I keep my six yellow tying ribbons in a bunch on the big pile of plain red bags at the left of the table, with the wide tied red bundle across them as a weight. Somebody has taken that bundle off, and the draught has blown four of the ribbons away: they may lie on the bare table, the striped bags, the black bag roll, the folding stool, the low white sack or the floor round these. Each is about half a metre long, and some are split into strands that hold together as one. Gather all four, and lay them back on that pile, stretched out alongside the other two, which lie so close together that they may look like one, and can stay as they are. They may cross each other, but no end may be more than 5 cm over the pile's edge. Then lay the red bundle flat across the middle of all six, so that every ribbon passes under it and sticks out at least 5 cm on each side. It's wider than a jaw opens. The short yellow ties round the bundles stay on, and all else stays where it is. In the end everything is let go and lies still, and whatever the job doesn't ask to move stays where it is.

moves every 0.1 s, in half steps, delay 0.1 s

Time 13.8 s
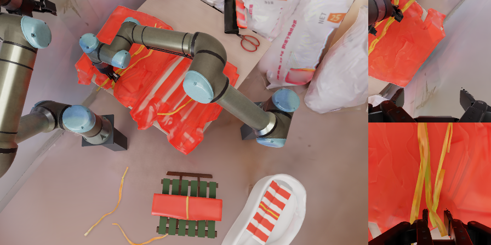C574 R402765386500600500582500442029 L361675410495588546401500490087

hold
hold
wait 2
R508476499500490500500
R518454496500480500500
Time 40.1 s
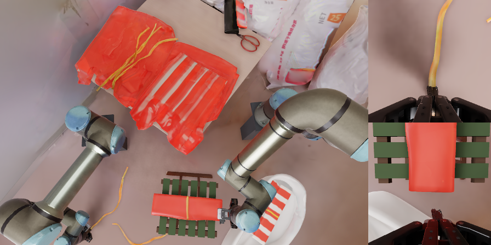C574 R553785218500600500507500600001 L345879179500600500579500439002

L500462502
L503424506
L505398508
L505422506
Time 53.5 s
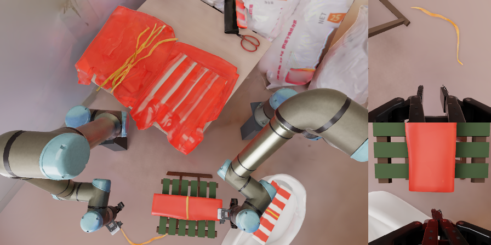C574 R553785218500600500507500600001 L410803217500600501422500437029

L445628424500480500500
L446632430500480500500
L446634432500480500500
L451636437500480500500
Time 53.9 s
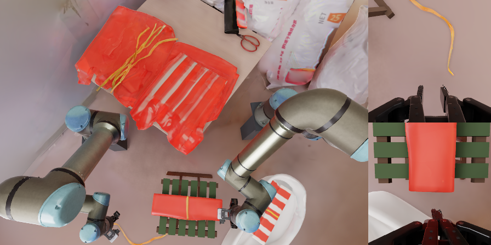C574 R553785218500600500507500600001 L399829201500600500432500426029

L453640439500480500500
L464632452500482500500
L470622461500482500500
L484594480500486500500
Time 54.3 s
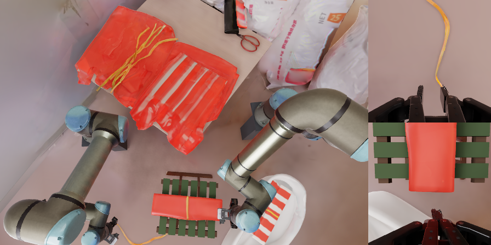C574 R553785218500600500507500600001 L391853191500600500442500419029

L489574489500490500500
L498538498
L498516498
hold
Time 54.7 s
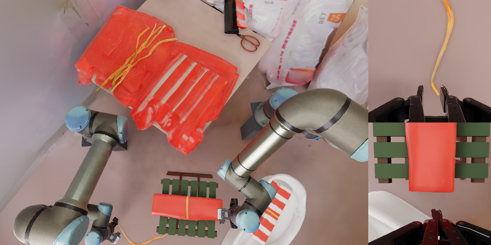C574 R553785218500600500507500600001 L389865188500600500447500415029

hold
L504518496500504500500
L507534491500508500500
L511558489500514500500
L511564491500516500500
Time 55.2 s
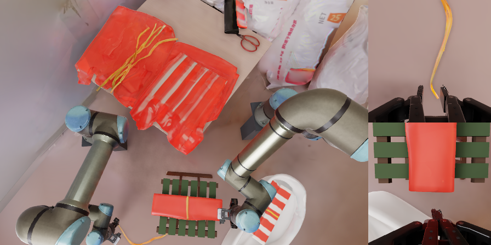C574 R553785218500600500507500600001 L390869187500600500444500417029

L507558493500514500500
L506544497500510500500
L504524500
L502512502
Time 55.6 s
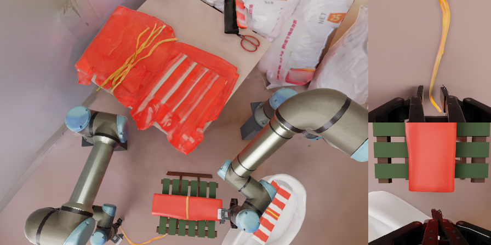C574 R553785218500600500507500600001 L391878186500600500438500422029

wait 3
L502502502
L502504502
L502504500
L500504500
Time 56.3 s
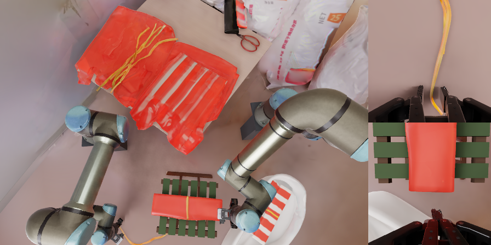C574 R553785218500600500507500600001 L391879186500600500437500422029

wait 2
L500502500
hold
L500502498
L500502498
hold
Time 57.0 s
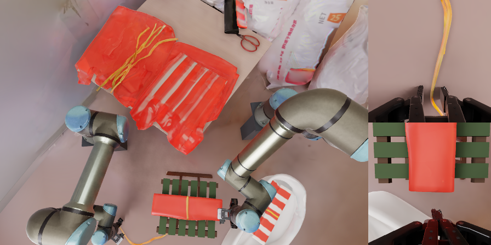C574 R553785218500600500507500600001 L391880186500600500437500422029

hold
L500502500
hold
L500504500
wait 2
L500500500
L500500500
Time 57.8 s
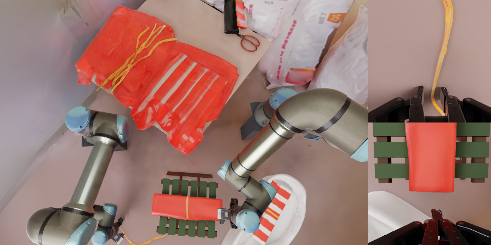C574 R553785218500600500507500600001 L391880187500600501437500422029

hold
L500500504
hold
hold
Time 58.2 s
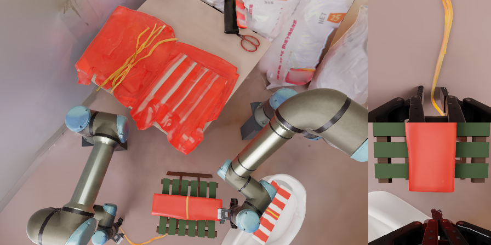C574 R553785218500600500507500600001 L391880187500600500437500422029

L500498500
L500498500500498500470
L500498500500498500470
L500498498500498500471
L500498500500500500487
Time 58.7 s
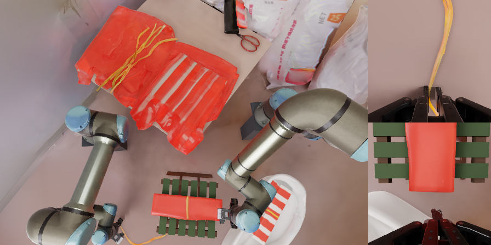C574 R553785218500600500507500600001 L391880187500600500438500422008

hold
hold
L502482496
L504464496
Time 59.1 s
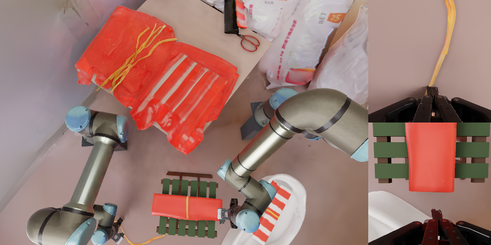C574 R553785218500600500507500600001 L391880187500600500438500422002

L509426493
L511402493
L509424495
L504468498
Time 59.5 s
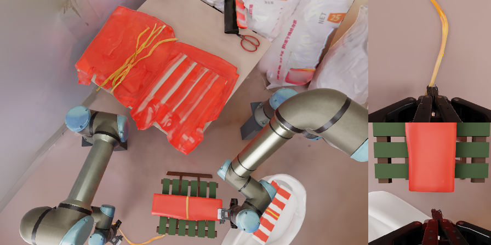C574 R553785218500600500507500600001 L392867185500600500438500422002

hold
L502502502
L502502504
L502502504
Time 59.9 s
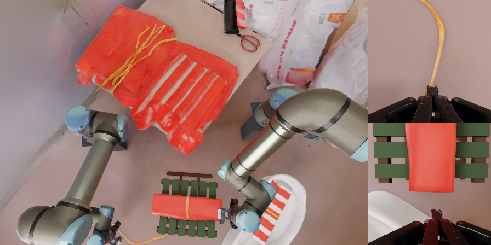C574 R553785218500600500507500600001 L392865185500600500438500422002

L500502504
hold
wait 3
L501476506500502500497
L504452514500506500497
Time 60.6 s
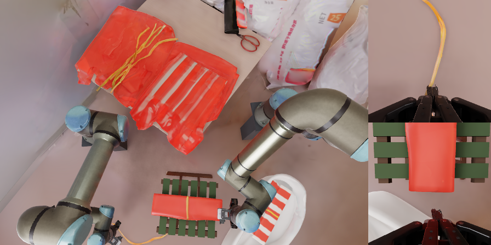C574 R553785218500600500507500600001 L393865186500600500438500422002

L505408526500514500497
L508386531500520500497
L511360541500524500497
L513352543500524500497
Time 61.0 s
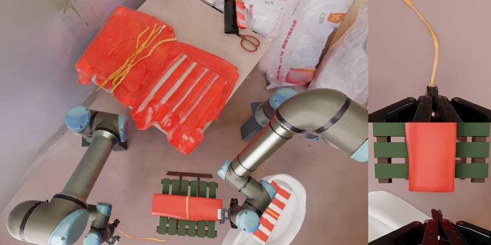C574 R553785218500600500507500600001 L394849191500600501431501427002

L515344549498524500497
L517346548498524500497
L522348552498524500497
L524350554500524500497
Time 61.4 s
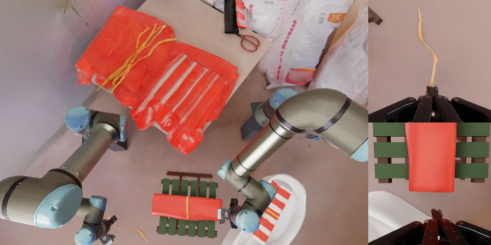C574 R553785218500600500507500600001 L397822200500600501421500439002

L527352557500524500497
L529352559500526500497
L533354563498526500497
L538356566498526500497
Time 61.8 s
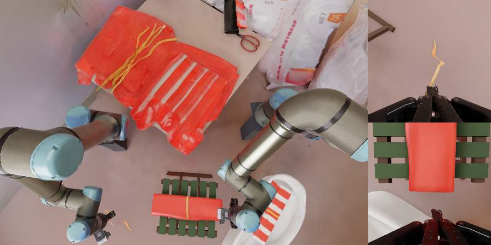C574 R553785218500600500507500600001 L401796211500600501412501452002

L542362572500524500497
L547364575500524500497
L555370580500524500497
L559376582498526500497
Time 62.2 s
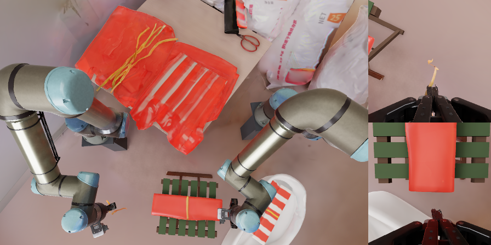C574 R553785218500600500507500600001 L409771224500600501406501466002

L564382587500526500497
L564382587498526500497
L564384591500524500497
L563384592498524500497
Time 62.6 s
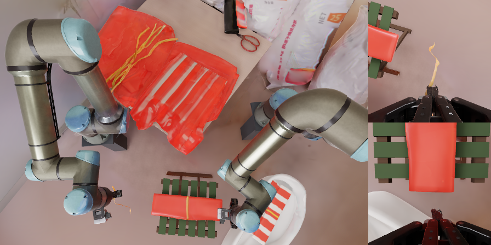C574 R553785218500600500507500600001 L421749240500600501402500482002

L559384594500524500497
L557382594498524500497
L553382597500524500497
L551382599498526500497
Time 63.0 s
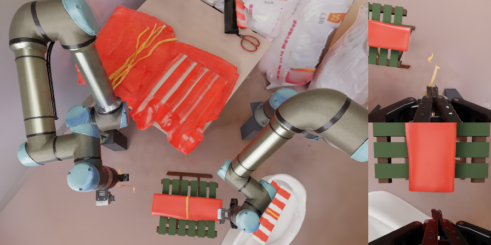C574 R553785218500600500507500600001 L431729257500600501400500496002

L545384600500526500497
L544382602498526500497
L538382604500524500497
L534384607500524500497
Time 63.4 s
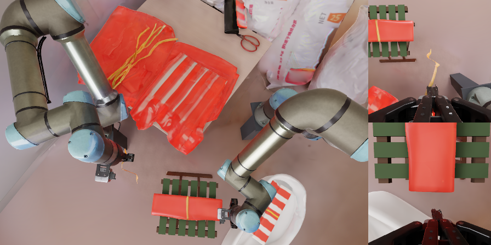C574 R553785218500600500507500600001 L439710273500600501401500511002

L526386610500524500497
L523390614498524500497
L515394621498524500497
L510398624500524500497
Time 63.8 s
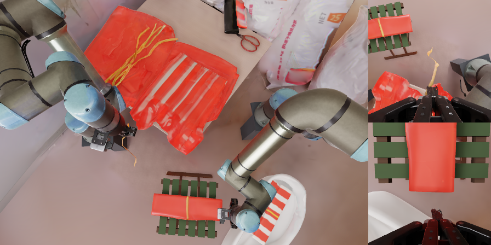C574 R553785218500600500507500600001 L445687295500600500404500527002

L498404629500526498497
L492410632500526498497
L479420637500526500497
L471426640500524500497
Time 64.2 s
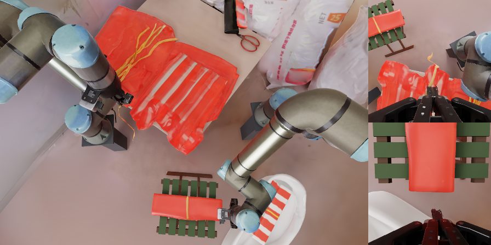C574 R553785218500600500507500600001 L445670319501600500409501542002

L455448642500524500497
L447462641500524500497
L431488640500524500497
L425500637500524500497
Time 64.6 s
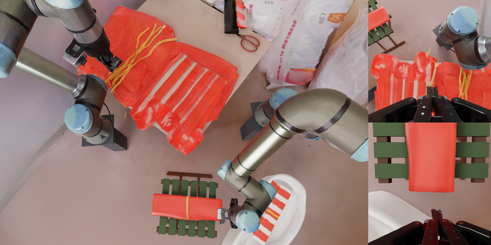C574 R553785218500600500507500600001 L437661344501600500417500556002

L414524632498526500497
L411536627500526500497
L411554619500526500497
L412560612500524500497
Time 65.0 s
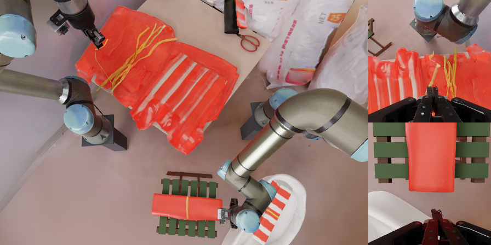C574 R553785218500600500507500600001 L422666368500600500427500568002

L429570604500522500497
L445574599500520500497
L474582593500514500497
L492586591500508500497
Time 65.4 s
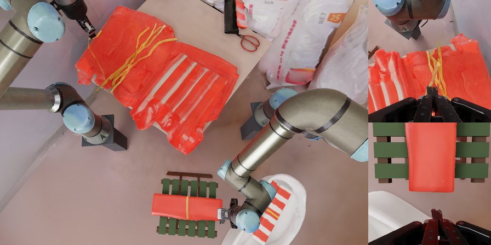C574 R553785218500600500507500600001 L410678387500600500437500577002

L522596590
L538600588
L556604584
L559604582
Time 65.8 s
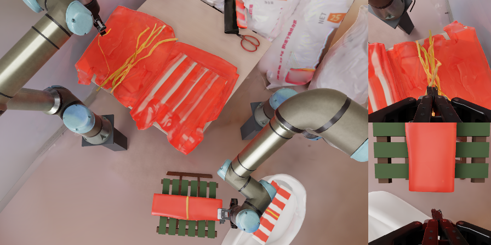C574 R553785218500600500507500600001 L414695403500600500438500579002

L561606580500502500497
L561606580
L561604580
L561604582
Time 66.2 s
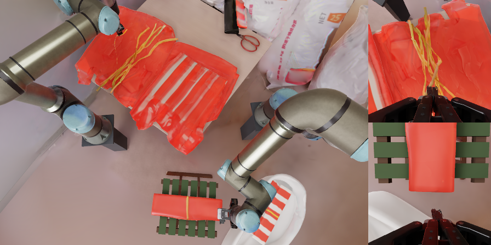C574 R553785218500600500507500600001 L425714418500600500439500579002

L559604582500502500497
L561604582
L561602582
L561604582
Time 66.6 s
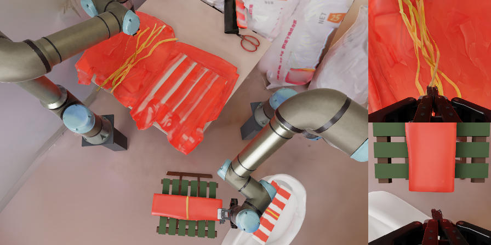C574 R553785218500600500507500600001 L436734433500600500440500580002

L561604582500502500497
L561604582
L559596578
L554592572
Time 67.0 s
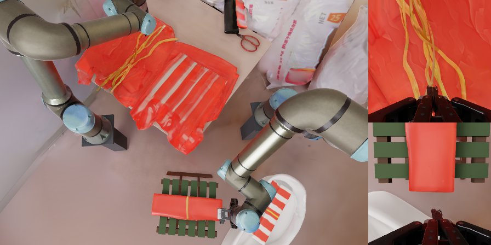C574 R553785218500600500507500600001 L447752447500600500440500580002

L543570558
L531554543
L517524522
L507510509
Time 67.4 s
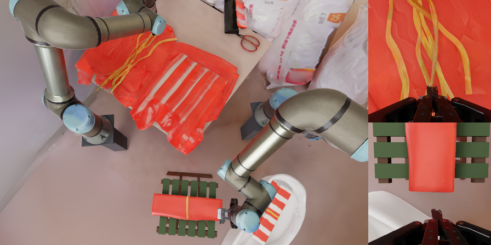C574 R553785218500600500507500600001 L454765457500600500440500580002

hold
hold
hold
hold
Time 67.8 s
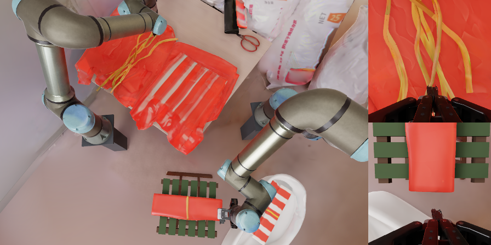C574 R553785218500600500507500600001 L455766458500600500440500580002

L500496502500502500523
L500494502500502500523
L500472498500494500523
L499452492500486500511
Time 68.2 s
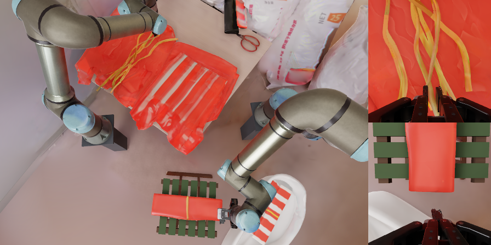C574 R553785218500600500507500600001 L455765458500600500441500581020

L499416474500476500500
L499398458500472500500
L497400438500470500500
L494416430500472500500
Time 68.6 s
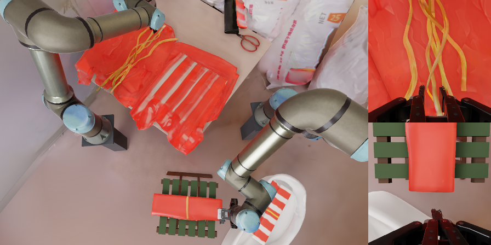C574 R553785218500600500507500600001 L454750453500600500430500571025

L493438404500470500500
L495446384500468500500
L494462358500462500500
L495468350500460500500
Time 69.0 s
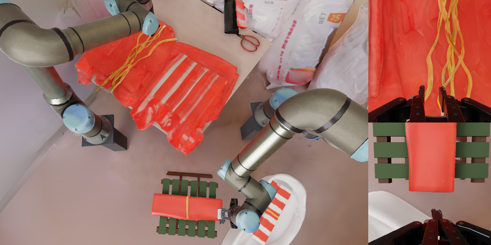C574 R553785218500600500507500600001 L453739435500600500417500556025

L494478342500458500495
L494482340500460500495
L492488340500460500493
L494490340500460500500
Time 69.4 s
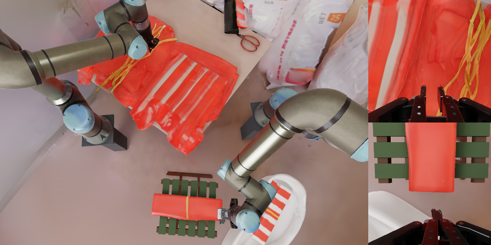C574 R553785218500600500507500600001 L453734407500600500406500534020

L494492342500460500500
L494494340500460500500
L492496342500460500500
L494498340498458500500
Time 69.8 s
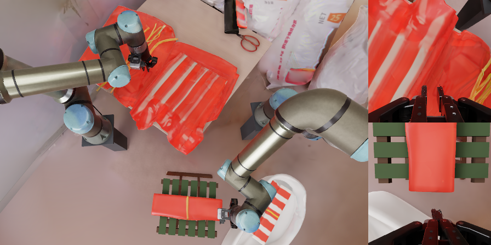C574 R553785218500600500507500600001 L452733378500600501400500509018

L494500342498458500500
L494500340500458500500
L494502340500460500495
L494504342500460500495
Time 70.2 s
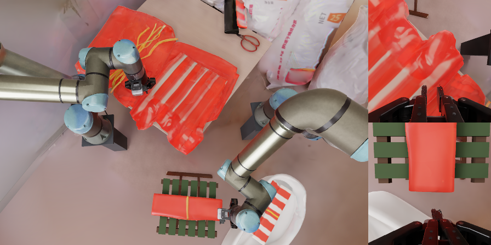C574 R553785218500600500507500600001 L451732349501600500402501483018

L494508342500460500493
L494510340500460502500
L494512342500460502500
L494516342500460500500
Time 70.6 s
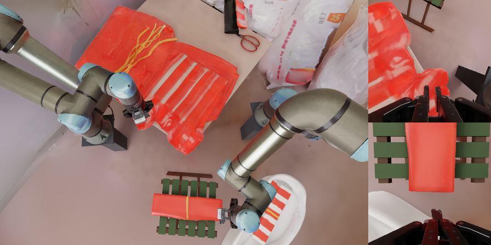C574 R553785218500600500507500600001 L450733321500600500409501459011

L495520344500458500500
L496524341500458500500
L497530343500458502500
L499534343500460500500
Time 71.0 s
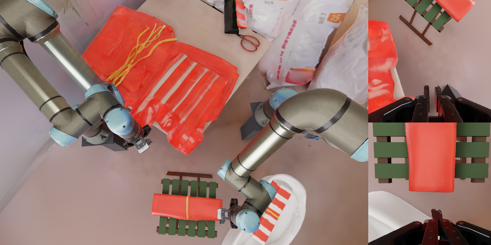C574 R553785218500600500507500600001 L450737292500600500423500437011

L499542347500460500494
L499548347500460500494
L499556349500460500493
L500560351500460502500
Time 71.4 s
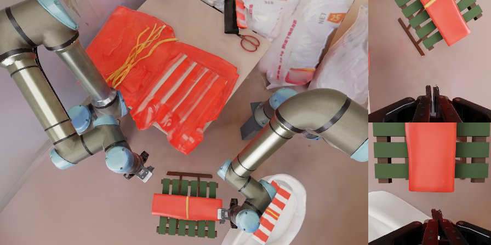C574 R553785218500600500507500600001 L450743268500600500439500421005

L500570359500460500500
L501580363500458502500
L501600379502458500490
L502614393502460500495
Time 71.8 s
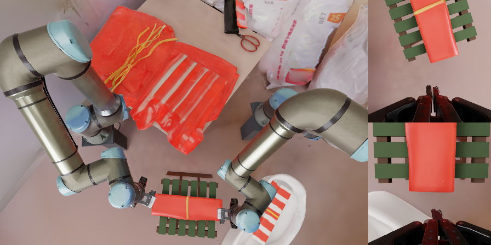C574 R553785218500600500507500600001 L450758239500600500464500407004

L502622423502464500495
L502618445500466500500
L499596472500474500500
L498574486500480500500
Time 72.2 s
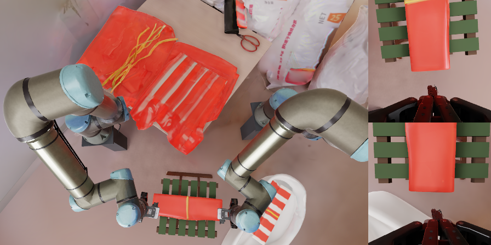C574 R553785218500600500507500600001 L450778225500600501486501401000

L498538498500490500500
L500518500
hold
hold
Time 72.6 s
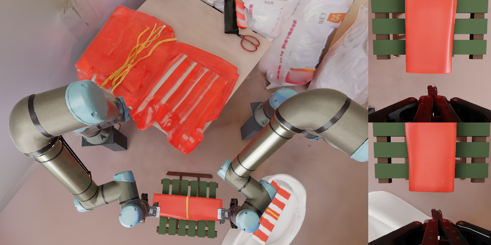C574 R553785218500600500507500600001 L450785224500600500492500400000

hold
R496522496 L500524504
R489544493500502498498 L503548508500502502500
R485574490 L503578512
R483584490 L503588510
R489578493 L501578508
